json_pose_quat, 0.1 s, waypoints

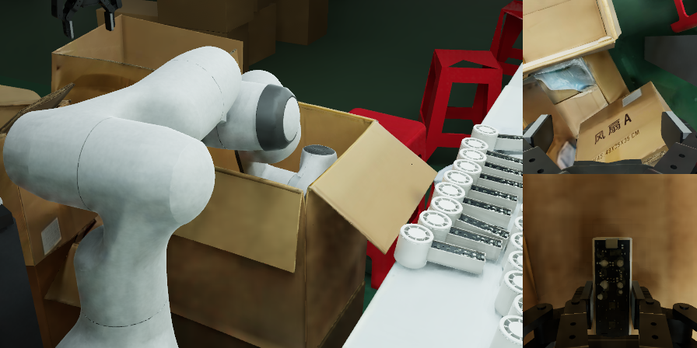R 640 -78 -253, 3 0 -100, -20 98 -1, 26. L 325 302 318, -1 1 -100, -100 0 1, 85. Camera -314 -893 688, 60 64 -48, 73 -69 0
{"right": {"position": [0.640, -0.078, -0.253], "rotation": [0.014, -0.100, 0.995, -0.003], "gripper": 0.026}, "left": {"position": [0.325, 0.302, 0.318], "rotation": [0.000, -0.706, 0.708, 0.010], "gripper": 0.085}}

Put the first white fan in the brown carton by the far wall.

{"right": {"position": [0.641, -0.080, -0.260], "rotation": [0.014, -0.099, 0.995, -0.003], "gripper": 0.000}}
